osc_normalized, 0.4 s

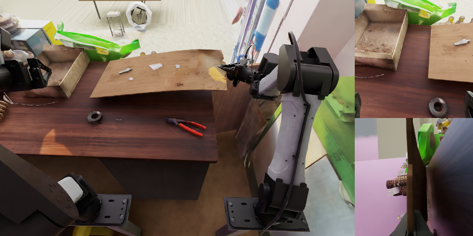R 534 -175 92, 51 86 -3, -7 1 -100, 4. L 271 397 259, 85 12 -51, 14 -99 1, 97. Camera -96 -8 543, 62 2 -79, 2 -100 -1

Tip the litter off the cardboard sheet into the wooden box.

[-0.108, 0.099, 0.426, -0.013, -0.001, -0.041, 1.00, 0.000, 0.000, 0.000, 0.000, 0.000, 0.000, -1.00]
